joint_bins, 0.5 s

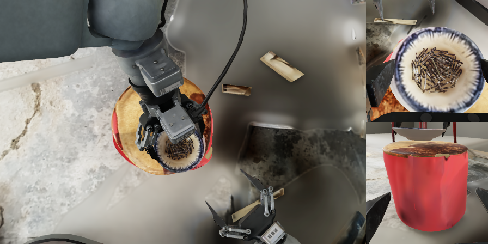R joints -89 70 30 79 12 40 -60, 267 -100 174, 48 87 -12, 88 -47 9, 99. L joints -3 -50 71 -85 -26 -12 62, 304 19 229, -45 -54 -71, -76 64 0, 91. Camera 271 106 835, 14 -12 -98, 33 -93 16

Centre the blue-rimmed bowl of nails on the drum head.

128 128 128 128 128 128 128 250 127 128 127 145 125 113 137 126
